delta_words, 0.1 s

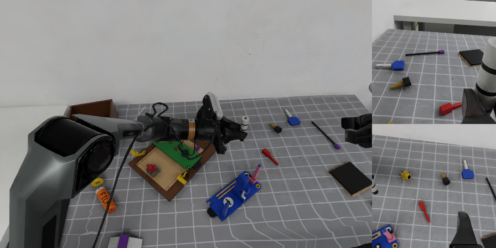R 315 299 259, -3 64 77, 99 -7 10, 36. L 135 447 360, 97 22 7, 8 -2 -100, 17. Camera 597, -2 75 66, 100 3 0

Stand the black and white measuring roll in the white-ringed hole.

R right 0 L right 15 down 30 near 27 cw 8 tipleft 1 close 17
